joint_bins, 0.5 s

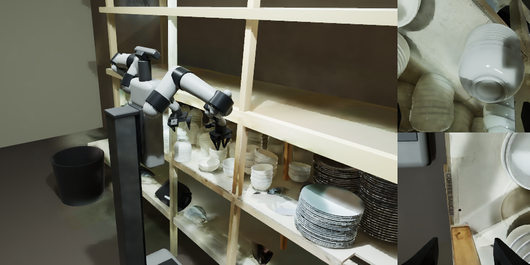R joints -46 70 -71 -143 -4 60 -47, 316 -151 221, 10 8 -99, 99 -3 10, 39. L joints -60 84 -91 -141 -46 15 -51, 301 180 230, 28 0 -96, -65 73 -19, 88. Camera -761 -1414 906, 56 75 -34, 80 -60 0

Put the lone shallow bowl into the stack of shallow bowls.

158 101 128 141 156 120 203 99 128 126 128 127 128 130 127 249
